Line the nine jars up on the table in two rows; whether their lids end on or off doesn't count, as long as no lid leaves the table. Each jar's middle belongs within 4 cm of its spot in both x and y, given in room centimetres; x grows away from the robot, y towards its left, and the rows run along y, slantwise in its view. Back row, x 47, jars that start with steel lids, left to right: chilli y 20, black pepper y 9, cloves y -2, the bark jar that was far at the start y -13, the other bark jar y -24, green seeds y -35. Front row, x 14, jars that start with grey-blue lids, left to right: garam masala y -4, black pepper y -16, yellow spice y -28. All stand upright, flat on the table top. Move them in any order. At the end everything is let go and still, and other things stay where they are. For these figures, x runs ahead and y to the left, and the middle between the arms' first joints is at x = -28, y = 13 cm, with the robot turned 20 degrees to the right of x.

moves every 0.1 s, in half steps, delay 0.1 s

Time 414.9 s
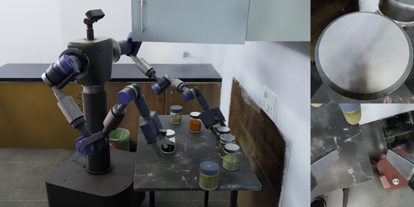C520 R510679566541591490475500403090e431677594 L601705661546570445422501437082e520653780

L500500500500498500514
L500498500500498500508
hold
hold
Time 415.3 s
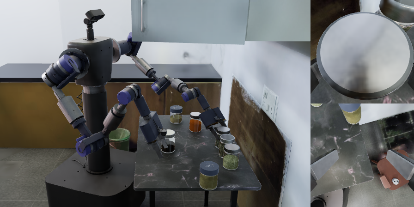C520 R510679566541591490475500403090e431677594 L601705661546570445423500436090e520653780

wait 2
L487484516
L474470530
L465452546
L459430552
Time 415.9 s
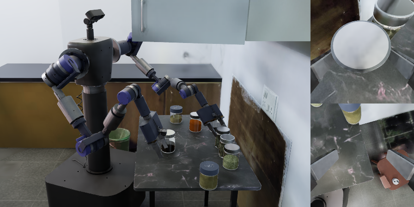C520 R510679566541591490475500403090e431677594 L597699664546569445423501436090e521655785

L456434538502504501500
L454442522504506502500
L433448504506512502500
L414448488507516503500
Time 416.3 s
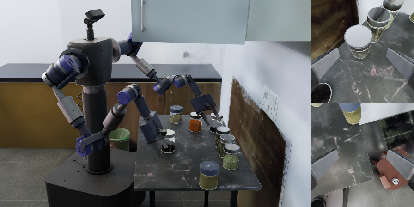C520 R510679566541591490475500403090e431677594 L586686671544571445421501439090e523658793

L404448481508520506500
L397454481510524506500
L399474482511524505500e488492467
L402490481511522505500e482498466
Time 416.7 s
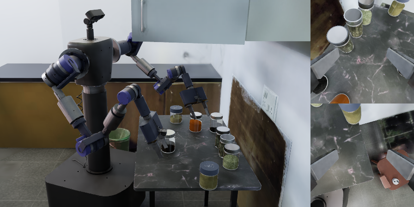C520 R510679566541591490475500403090e431677594 L566676669532576444412502452090e523655789

L392498479512524507500
L385500480513528505500
L386498478511524505500
L389500480508520506500
